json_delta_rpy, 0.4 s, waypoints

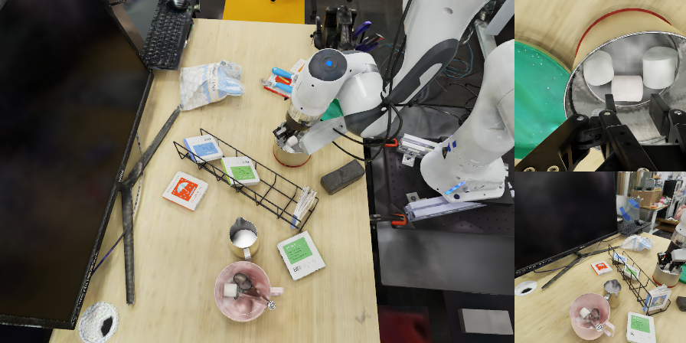R 443 -65 64, 13 -17 -98, 79 61 0, 38. Camera 497 466 854, 3 -46 -89, -100 -8 0

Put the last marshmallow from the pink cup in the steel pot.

{"arm": {"position": {"x": -2.7, "y": 16.1, "z": 52.4}, "rotation": {"roll": -0.3, "pitch": -0.8, "yaw": 1.9}, "grip": 0.42}}
